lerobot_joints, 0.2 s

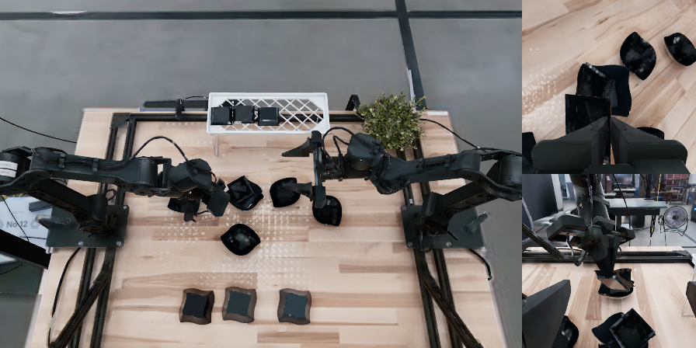R joints -20 77 29 45 -20 -1, 82 -53 220, 0 99 -11, 100 0 -1, 79. L joints 5 75 47 -25 -11 135, 61 119 139, 24 -57 -78, -63 -71 33, 2. Camera -303 10 1049, 41 0 -91, 0 -100 0
{"right_j1.pos": -19.6, "right_j2.pos": 77.0, "right_j3.pos": 28.9, "right_j4.pos": 45.3, "right_j5.pos": -20.1, "right_j6.pos": -0.5, "right_grip.pos": 100, "left_j1.pos": 5.1, "left_j2.pos": 74.9, "left_j3.pos": 46.8, "left_j4.pos": -24.6, "left_j5.pos": -11.3, "left_j6.pos": 134.7, "left_grip.pos": 2}

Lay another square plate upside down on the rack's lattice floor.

{"right_j1.pos": -20.2, "right_j2.pos": 76.6, "right_j3.pos": 28.1, "right_j4.pos": 46.0, "right_j5.pos": -21.1, "right_j6.pos": -0.5, "right_grip.pos": 100, "left_j1.pos": 7.2, "left_j2.pos": 74.7, "left_j3.pos": 44.2, "left_j4.pos": -8.5, "left_j5.pos": -8.3, "left_j6.pos": 123.2, "left_grip.pos": 0}
